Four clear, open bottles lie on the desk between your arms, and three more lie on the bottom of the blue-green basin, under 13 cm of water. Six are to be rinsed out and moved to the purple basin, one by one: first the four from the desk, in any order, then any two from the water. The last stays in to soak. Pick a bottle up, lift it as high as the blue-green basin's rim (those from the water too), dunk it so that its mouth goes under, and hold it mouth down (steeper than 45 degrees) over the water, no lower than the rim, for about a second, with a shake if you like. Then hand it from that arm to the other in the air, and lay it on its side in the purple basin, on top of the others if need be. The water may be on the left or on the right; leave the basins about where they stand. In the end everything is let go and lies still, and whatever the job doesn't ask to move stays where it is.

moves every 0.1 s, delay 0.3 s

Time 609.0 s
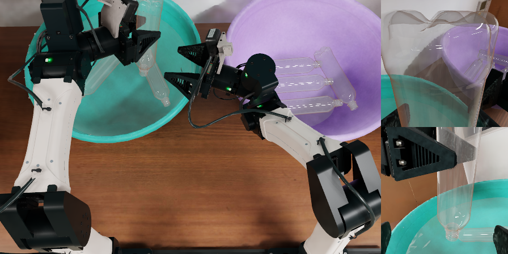C569 R485651349405489530526531592090 L476638363576533556562493422050

R478508522498504499500 L496502506
R486510520498504499500 L496500506
R489510519499504499500 L497501505
R489510518499504499500 L499501503
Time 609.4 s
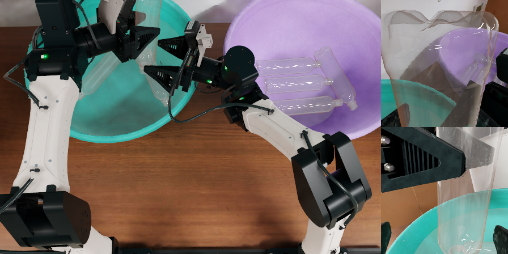C569 R475648351405487528523531592090 L476637363577532555560491420050

R487510517499504499500
R487511516499504499500
R488511516499503499500
R488511516499503499500
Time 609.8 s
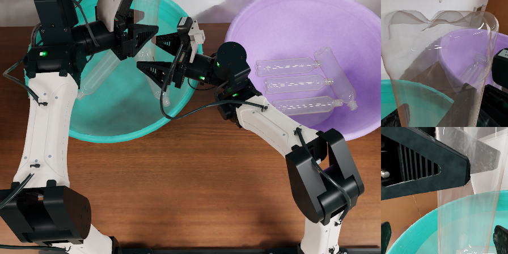C569 R472647353405487529524531592090 L475637364578531554560490420050

R488511516499503499500
R491512515499503498500
R493512514499503498500
R496512513500503499500
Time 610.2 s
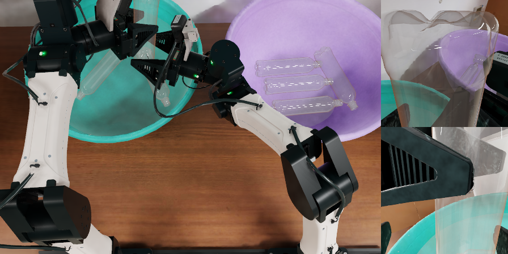C569 R469647354405487529524531592090 L475637364578531554560490420050

R496512513500503499500
R496513513500503499500
R496512512500503499500
R497511510
